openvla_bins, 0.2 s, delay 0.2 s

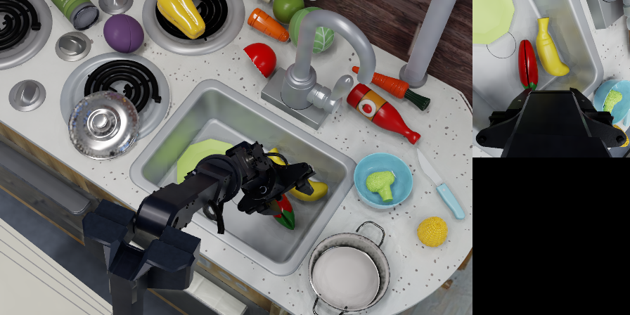R 67 47 934, 42 21 88, 81 -53 -26, 43. Camera 953, 0 -44 -90

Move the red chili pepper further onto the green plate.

130 128 135 130 128 129 191
